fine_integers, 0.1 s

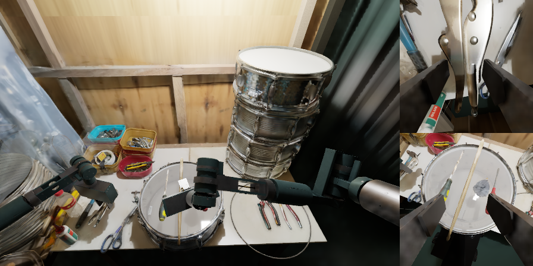R 435 54 282, 53 22 -82, 38 -92 -1, 59. L 512 424 89, -1 0 -100, -24 -97 0, 44. Base. Camera 106 0 834, 78 0 -63, -1 -100 0
43512,5354,28214,-28297,-5575,-8896,5888,51239,42444,8903,-31149,3823,100,4405,0,0,0

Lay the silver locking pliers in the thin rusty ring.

43510,5367,28222,-28305,-5568,-8888,5809,51251,42285,9474,-31147,3805,88,0,0,0,-1
